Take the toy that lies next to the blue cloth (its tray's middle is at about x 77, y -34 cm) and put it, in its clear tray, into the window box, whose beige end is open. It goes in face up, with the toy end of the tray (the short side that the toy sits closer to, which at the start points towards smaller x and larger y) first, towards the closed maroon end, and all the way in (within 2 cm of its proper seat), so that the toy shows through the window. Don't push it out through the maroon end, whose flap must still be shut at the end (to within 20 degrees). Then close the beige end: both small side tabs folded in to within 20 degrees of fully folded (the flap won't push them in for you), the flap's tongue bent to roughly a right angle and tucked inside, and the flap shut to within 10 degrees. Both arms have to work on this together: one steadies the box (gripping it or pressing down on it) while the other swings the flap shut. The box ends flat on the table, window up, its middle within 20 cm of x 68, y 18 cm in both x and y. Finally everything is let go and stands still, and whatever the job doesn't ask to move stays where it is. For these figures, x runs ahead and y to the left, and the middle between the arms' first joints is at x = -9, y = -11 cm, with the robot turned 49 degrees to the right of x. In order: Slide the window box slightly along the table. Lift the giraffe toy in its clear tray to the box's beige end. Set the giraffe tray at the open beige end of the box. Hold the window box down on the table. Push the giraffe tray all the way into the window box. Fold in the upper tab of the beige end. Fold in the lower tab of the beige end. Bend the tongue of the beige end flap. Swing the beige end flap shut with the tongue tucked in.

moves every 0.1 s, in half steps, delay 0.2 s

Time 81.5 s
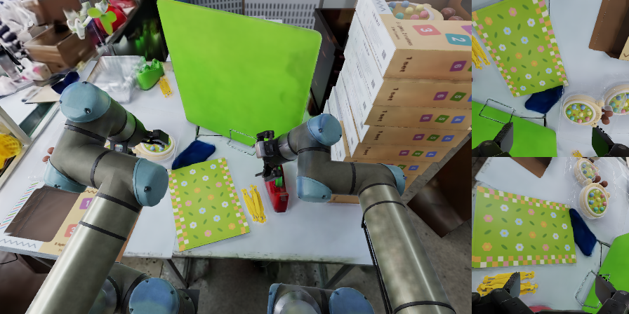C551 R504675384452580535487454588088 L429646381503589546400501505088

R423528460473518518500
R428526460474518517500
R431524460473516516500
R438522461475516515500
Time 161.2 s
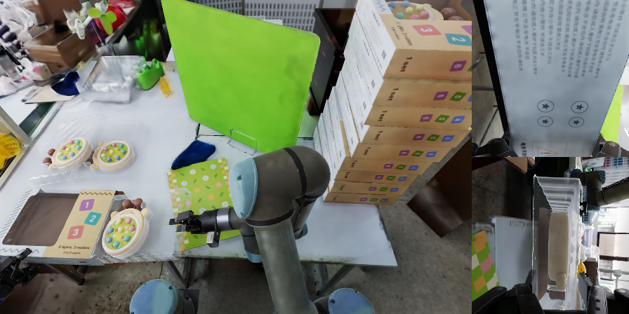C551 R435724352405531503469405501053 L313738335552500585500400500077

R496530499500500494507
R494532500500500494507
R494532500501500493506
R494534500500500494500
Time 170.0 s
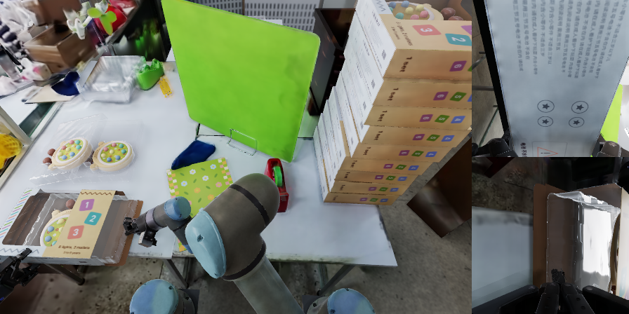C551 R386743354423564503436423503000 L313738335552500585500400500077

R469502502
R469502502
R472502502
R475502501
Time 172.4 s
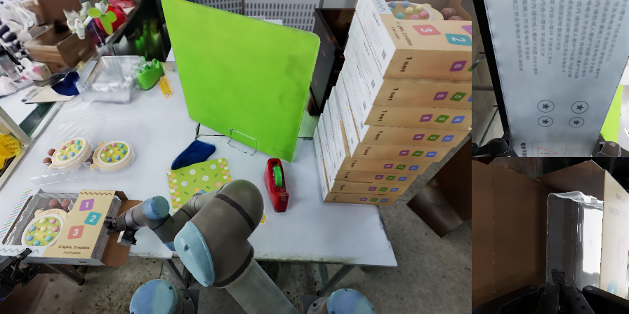C551 R368742355423564503436423503000 L313738335552500585500400500077

R494502500
R494502500
R494502500
R496502502
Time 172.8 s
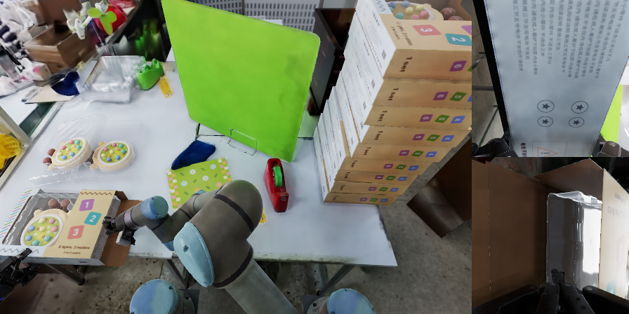C551 R367742355423564503436423503000 L313738335552500585500400500077

R496502502
hold
hold
hold
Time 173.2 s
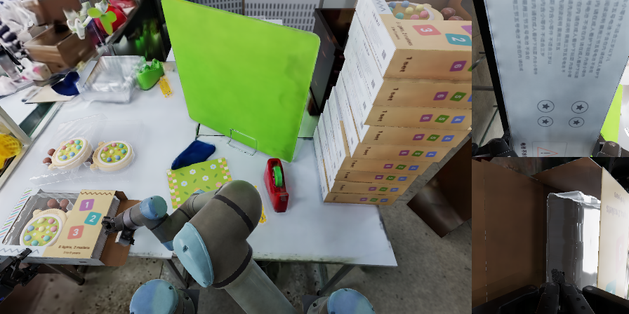C551 R367742355423564503436423503000 L313738335552500585500400500077

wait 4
R510500507501500496500
R519498515500500492500
R527496521501500490500
R527492524500500492500
R522494517500500494500
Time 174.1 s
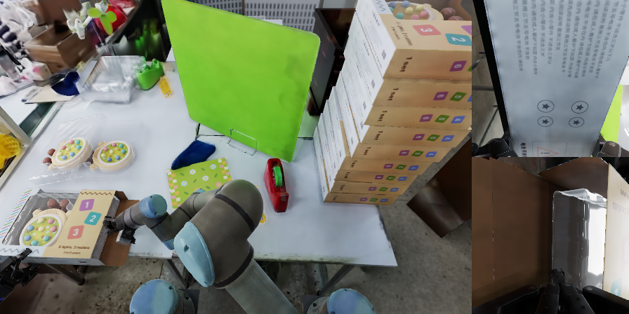C551 R369743356426567502433426503000 L313738335552500585500400500077

R515492522
R510494525500500497500
R509494535
R509492535501500496500
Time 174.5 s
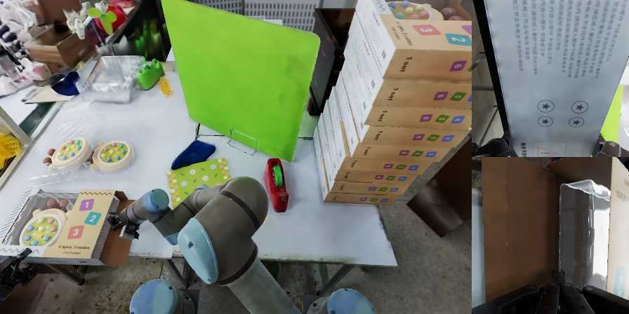C551 R372743360428570502431428504000 L313738335552500585500400500077

R509492535
R507494534
R507492534501500499500
R505496521
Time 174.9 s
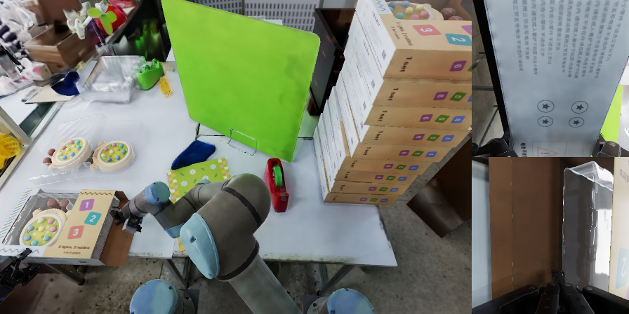C551 R374743366430571502429430504000 L313738335552500585500400500077

R507498522
R507496528500500497500
R509496535
R509498532
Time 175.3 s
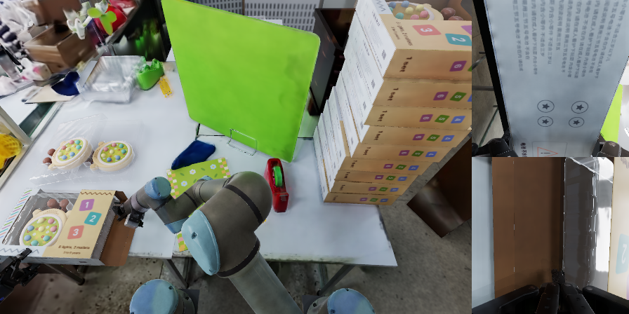C551 R375743370431572502428431503000 L313738335552500585500400500077

R509498532500500497500
R510500533
R510500533
R510500533500500497500
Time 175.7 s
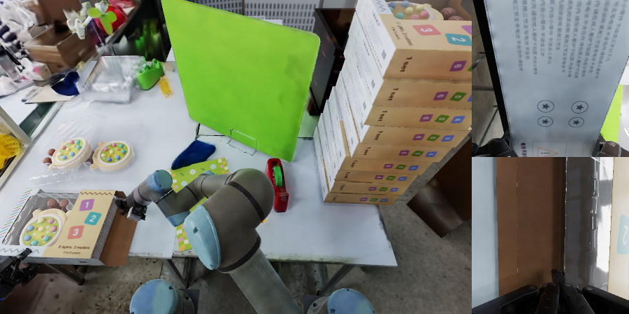C551 R376742376432573502427432504000 L313738335552500585500400500077

R509500532
R509500535501500496500
R509500535
R509500535501500496500
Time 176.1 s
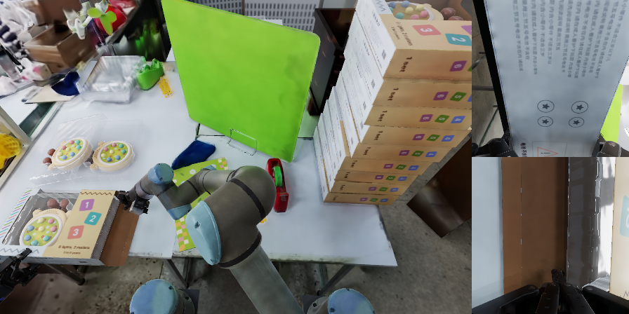C551 R378742382434575502425434504000 L313738335552500585500400500077

R510500533
R509500532
R507500534
R503500532
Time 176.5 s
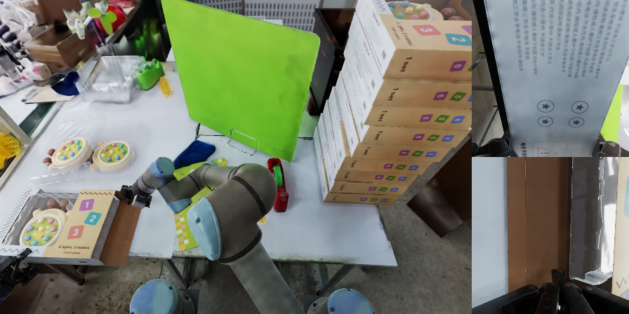C551 R379742388435576502424435503000 L313738335552500585500400500077

R502500534
R502500534
R500500535
R501500523
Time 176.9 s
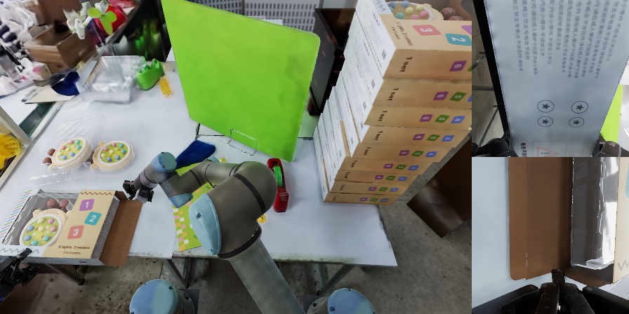C551 R380742393435576502424435503000 L313738335552500585500400500077

R491500519
R484500518
R487500515
R483500501
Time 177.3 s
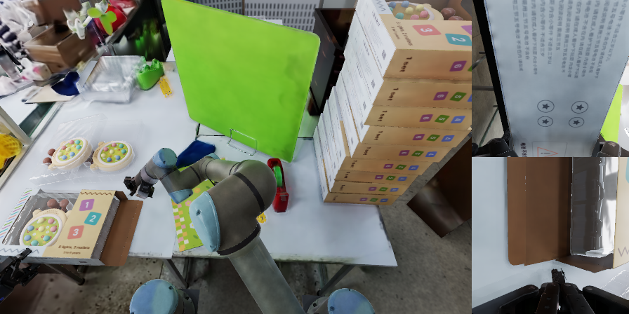C551 R379742399435576502424435503000 L313738335552500585500400500077

R478500491
R480500493
R492502485
R497500476
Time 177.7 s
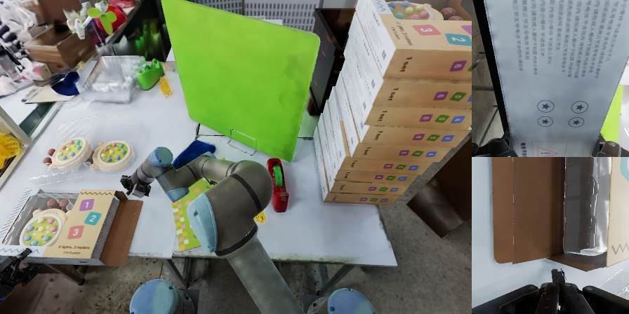C551 R375742398435576502424435503000 L313738335552500585500400500077

R494498468
R493492469
R493494472
R490494475
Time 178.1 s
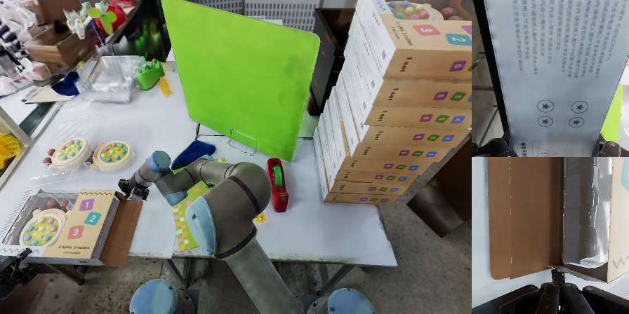C551 R374743394435576502424435504000 L313738335552500585500400500077

R483492477
R478492483
R474492490
R483496498
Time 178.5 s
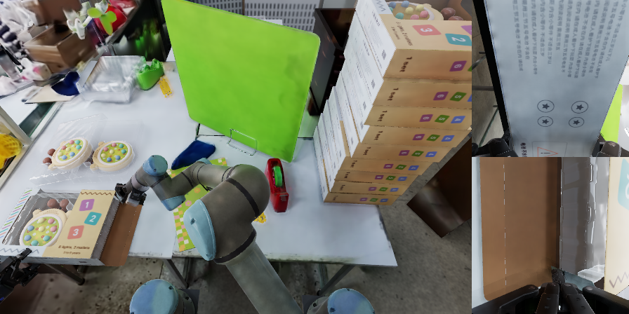C551 R372743389435576502424435504001 L313738335552500585500400500077

R493502499
R510500492
R520500486
R527498482
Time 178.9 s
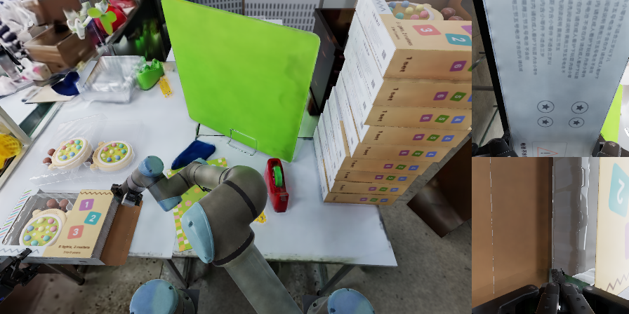C551 R370742388435576502424435503000 L313738335552500585500400500077

R522492487
R515492481501496499500
R507492474500494497500
R504492469500492497500
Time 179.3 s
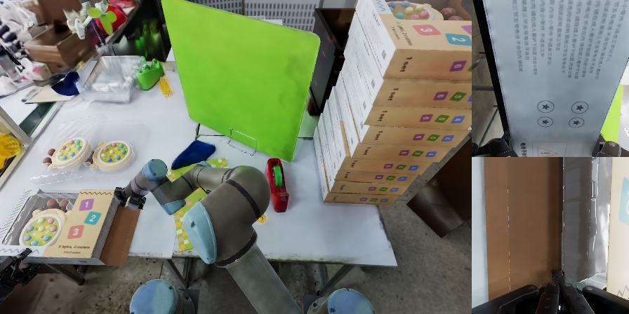C551 R374743385435576502424435504001 L313738335552500585500400500077

R502494467501492499500
R502492467501490499500
R501492466501490499500
R502492467501490499500
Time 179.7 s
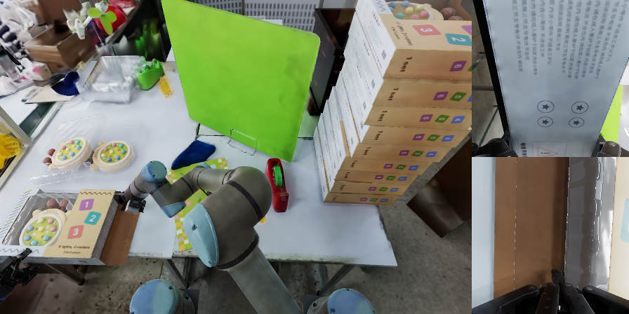C551 R374743379437578499422437499001 L313738335552500585500400500077

R503494473501492499500
R503494473501492499500
R501494472501492499500
R502494467501492499500
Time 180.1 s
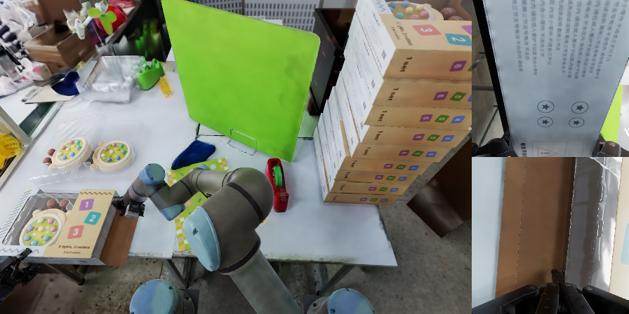C551 R375743374438578496422438495001 L313738335552500585500400500077

R502492467501492499500
R502492467501492499500
R502492467501490499500
R502494467501490499500
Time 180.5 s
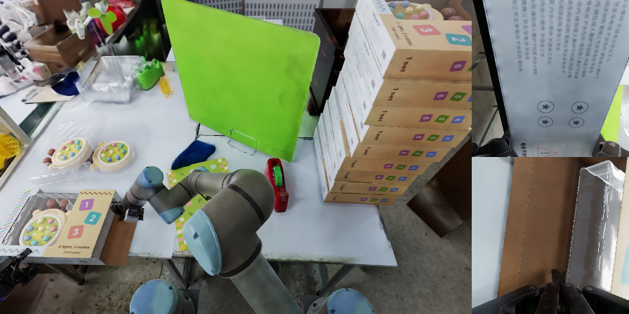C551 R375743368440579493421439491001 L313738335552500585500400500077

R503494473500492500500
R501494472501494499500
R503494470501492499500
R504494466501490499500
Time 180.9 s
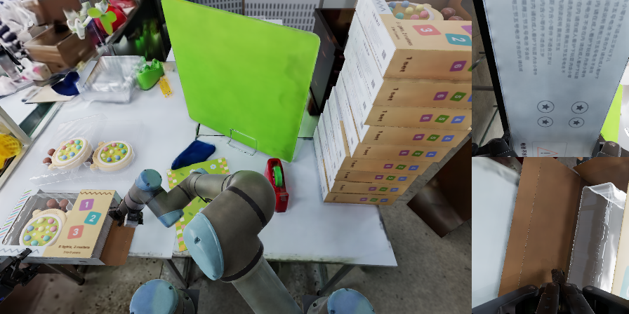C551 R376743363441580490421440487001 L313738335552500585500400500077

R504494469501490499500
R502492467501492499500
R502492467501492499500
R502494467501492499500
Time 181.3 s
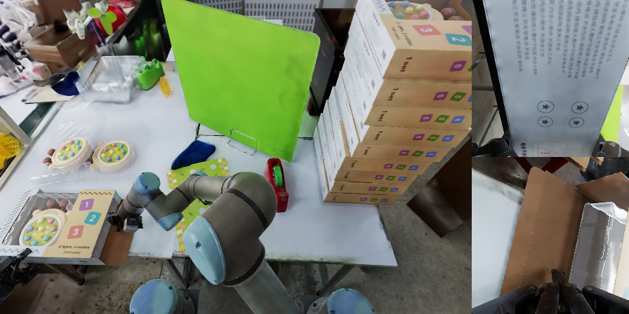C551 R376743357443581487421441482001 L313738335552500585500400500077

R503494473501492499500
R503494473501492499500
R504494471501492499500
R502494467500492497500
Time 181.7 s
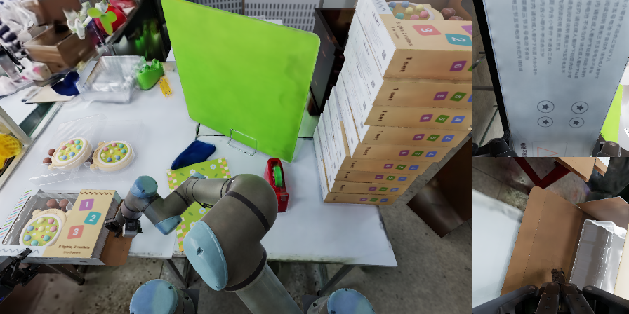C551 R377743351444582485421442478001 L313738335552500585500400500077

R502494467500492497500
R502494467501490499500
R502492467503490500500
R502494467501490499500
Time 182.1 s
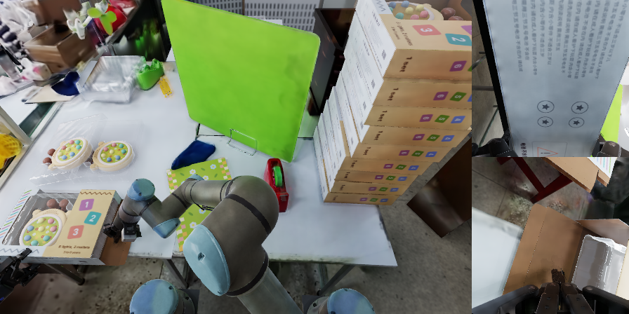C551 R377743346447583482421444474001 L313738335552500585500400500077

R503494473500494500500
R503494473500492500500
R503494470500492500500
R502494467501490499500
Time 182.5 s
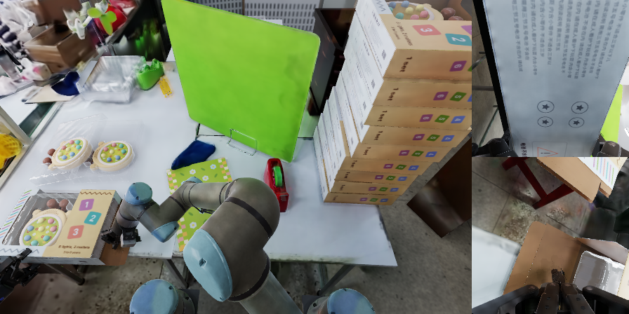C551 R378742340448583479423445470001 L313738335552500585500400500077

R502494467501492499500
R504494469501492499500
R502494467501492499500
R504494469501490499500
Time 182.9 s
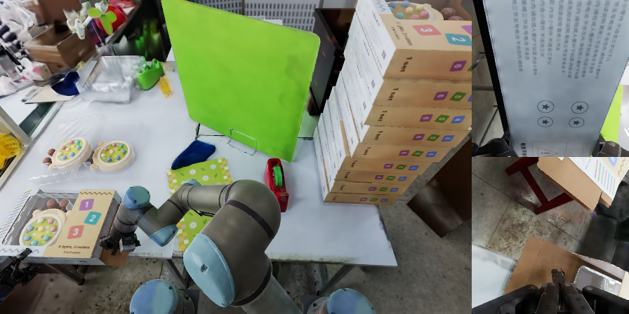C551 R378742334451584477424445465001 L313738335552500585500400500077

R503494473501492499500
R501494474
R498494472
R497494468
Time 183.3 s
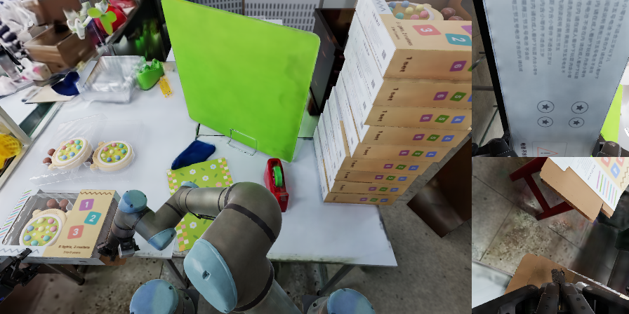C551 R379742329453585475425447461001 L313738335552500585500400500077

R498494466
R498494466
R498494469
R489494474
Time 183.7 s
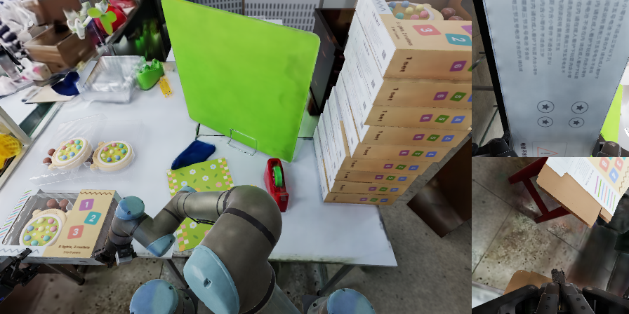C551 R378742323453585475425447461001 L313738335552500585500400500077

R480494477
R482494487
R483500498
R478500510
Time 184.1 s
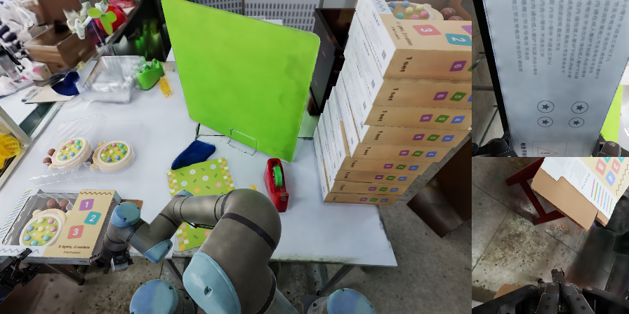C551 R376741318453585475425447461001 L313738335552500585500400500077

R481500510
R491500516
R498500523
R496500534
